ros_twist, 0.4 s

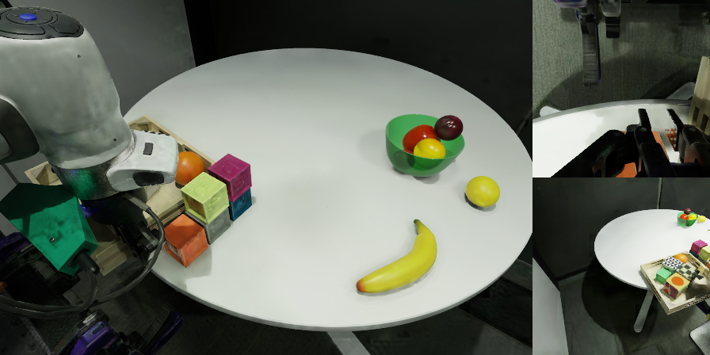R 314 -70 61, 0 3 -100, 2 100 3, 22. Camera 202 -407 492, 57 45 -69, 60 -80 -3

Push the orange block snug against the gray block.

twist: {linear: {x: 0.037, y: -0.001, z: -0.015}, angular: {x: -0.01, y: 0.01, z: 0.00}}
gripper: {position: 0.022}
